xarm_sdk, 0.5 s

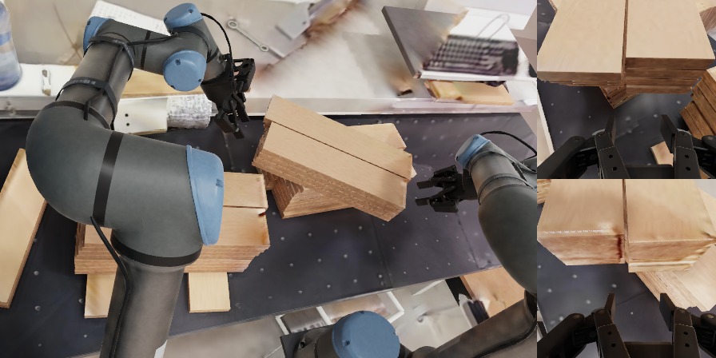R 321 -638 180, 33 51 -80, 84 -55 0, 53. L 553 -198 179, -31 -57 -76, -88 48 0, 53. Camera -100 216 1007, 47 -41 -78, -27 -91 32
right.set_servo_cartesian([320.5, -637.7, 179.7, 179.9, -37.3, 56.9])
right.set_gripper_position(513)
left.set_servo_cartesian([553.2, -197.5, 178.5, -180.0, -40.4, -118.9])
left.set_gripper_position(516)

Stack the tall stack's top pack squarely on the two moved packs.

right.set_servo_cartesian([328.1, -595.7, 126.8, 179.8, -53.2, 44.2])
left.set_servo_cartesian([550.1, -241.5, 127.0, -180.0, -54.6, -131.4])
left.set_gripper_position(514)
